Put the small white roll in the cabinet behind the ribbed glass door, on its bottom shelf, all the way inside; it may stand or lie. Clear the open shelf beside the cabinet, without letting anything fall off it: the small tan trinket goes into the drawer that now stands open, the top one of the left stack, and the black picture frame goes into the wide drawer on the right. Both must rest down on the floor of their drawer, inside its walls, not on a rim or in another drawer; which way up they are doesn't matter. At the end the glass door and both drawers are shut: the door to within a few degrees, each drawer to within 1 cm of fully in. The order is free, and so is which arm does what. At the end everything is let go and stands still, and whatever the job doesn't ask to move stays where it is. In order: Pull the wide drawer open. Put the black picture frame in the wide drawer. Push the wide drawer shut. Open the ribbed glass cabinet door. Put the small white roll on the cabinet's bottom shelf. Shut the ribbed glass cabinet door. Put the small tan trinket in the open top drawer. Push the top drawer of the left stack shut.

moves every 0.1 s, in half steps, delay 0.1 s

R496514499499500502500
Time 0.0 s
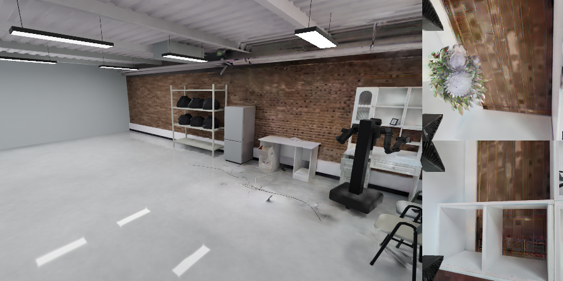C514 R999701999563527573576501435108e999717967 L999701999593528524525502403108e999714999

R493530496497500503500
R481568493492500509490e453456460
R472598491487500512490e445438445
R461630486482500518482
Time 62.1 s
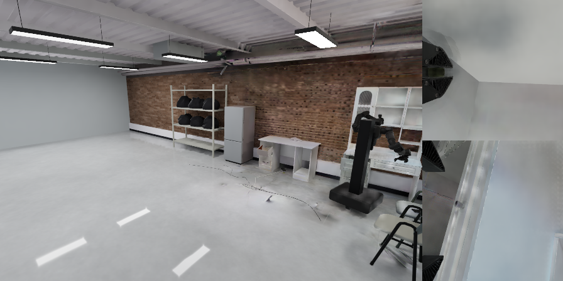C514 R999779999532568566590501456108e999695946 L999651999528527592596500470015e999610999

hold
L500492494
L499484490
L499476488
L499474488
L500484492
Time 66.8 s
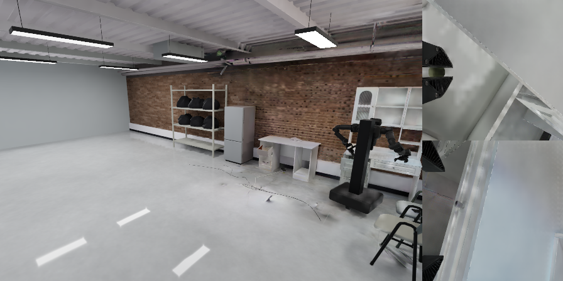C514 R999779999532568566590501456108e999695946 L999798999550586495491500400015e999678999

L489632499
L492628500
L496598499e501572431
L498572499e503552447
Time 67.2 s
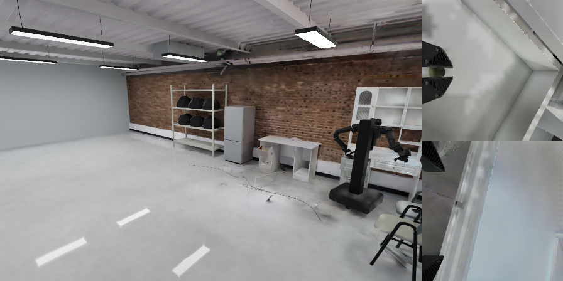C514 R999779999532568566590501456108e999695946 L999822999550587495492499400015e999695999

L501548502
L501536504
L500528500
L499524498
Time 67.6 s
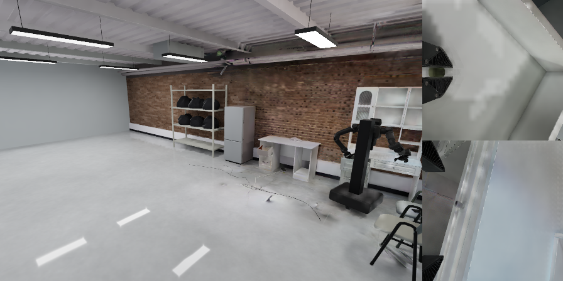C514 R999779999532568566590501456108e999695946 L999830999550587496493500400015e999702999

L499516498
L499510498
L499504498
hold
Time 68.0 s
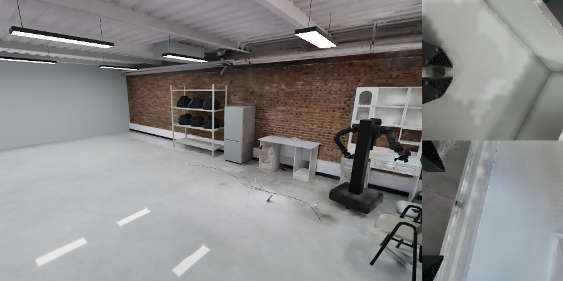C514 R999779999532568566590501456108e999695946 L999832999550587496493500400015e999703999

L501500496
L501500496
L501500496
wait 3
L500500500500500500520
L500500500500500500520
L500500500500500500517
L500500500500500500507
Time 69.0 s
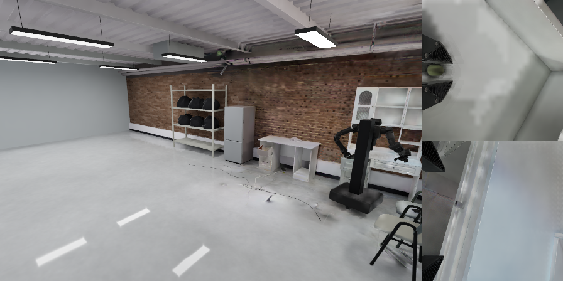C514 R999779999532568566590501456108e999695946 L999832999550587496493500400031e999704999

hold
hold
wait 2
L500484500
L500468500
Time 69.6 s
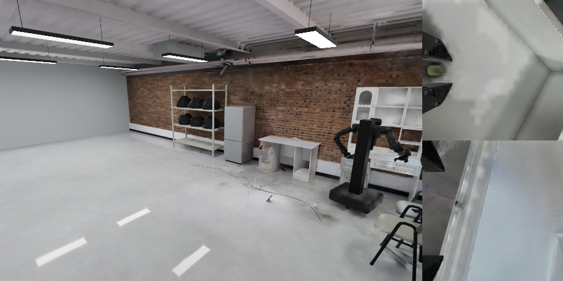C514 R999779999532568566590501456108e999695946 L999830999550587496493500400033e999700999

L496430501
L494400500
L480376483
L466368468
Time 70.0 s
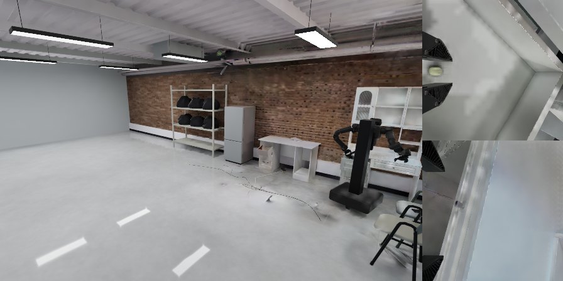C514 R999779999532568566590501456108e999695946 L999813999550586497493501400033e999689999

L443378446498502501489
L429388433498502501489e512410557
L413396423497502503484e523424552
L411400422495500504489
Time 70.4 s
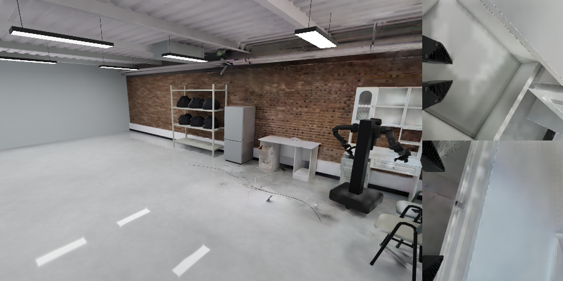C514 R999779999532568566590501456108e999695946 L999789999551586498493502400022e999673999

L402432412496482507487
L394464402495466510492
L401514402493446512487
L408552412496438514491
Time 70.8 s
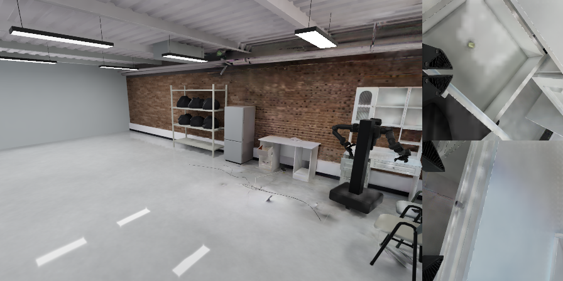C514 R999779999532568566590501456108e999695946 L999782999546588510522499402002e999671999

L441580446498454509500e436530337
L472596477501476504500e474540381
L494578508505490503500
L501554512
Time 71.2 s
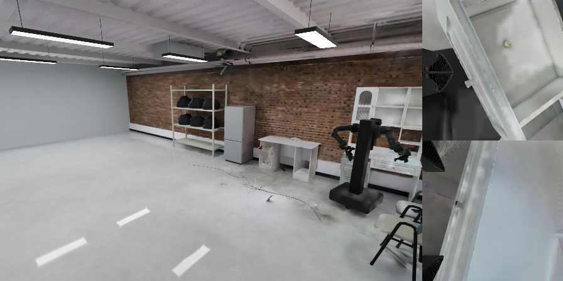C514 R999779999532568566590501456108e999695946 L999797999541590516538500407000e999675999

L503526510
L500510506
hold
hold
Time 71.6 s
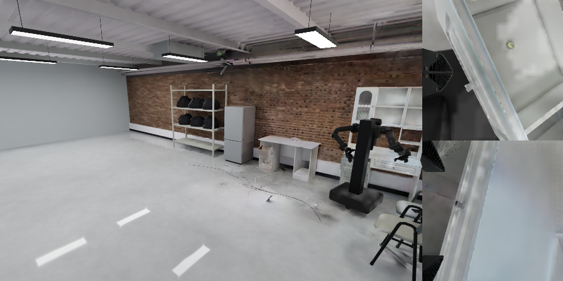C514 R999779999532568566590501456108e999695946 L999800999540590517538500407000e999678999

hold
L505502509
L511500516
L522498525
L525498528
L533498534
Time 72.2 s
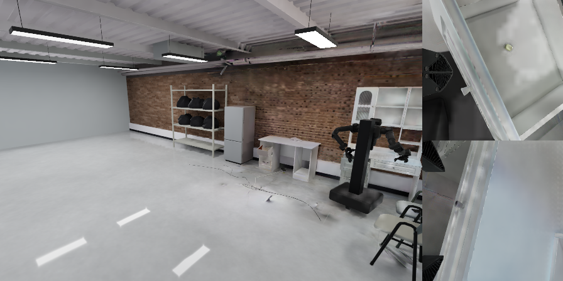C514 R999779999532568566590501456108e999695946 L999800999540590517538501407000e999678999

L536500537
L549498553
L564496571
L579496587505500494500
